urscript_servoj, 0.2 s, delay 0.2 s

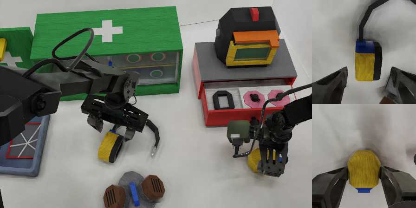R joints 12 15 54 -3 20 -58, 237 -241 20, 1 0 -100, 96 -28 1, 56. L joints -29 19 26 7 50 -13, 307 135 83, -3 13 -99, -40 -91 -11, 61. Camera -104 59 826, 55 -4 -83, -7 -100 0
servoj([0.2135, 0.2648, 0.9447, -0.0513, 0.3508, -1.0050]) # right
rq_move(51) # right
servoj([-0.5083, 0.3337, 0.4472, 0.1255, 0.8720, -0.2299]) # left
rq_move(32) # left

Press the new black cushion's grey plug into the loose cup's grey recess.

servoj([0.1485, 0.0153, 1.0776, -0.0488, 0.4126, -1.0032]) # right
rq_move(201) # right
servoj([-0.6439, 0.2735, 0.4245, 0.1968, 0.7777, -0.4849]) # left
rq_move(27) # left
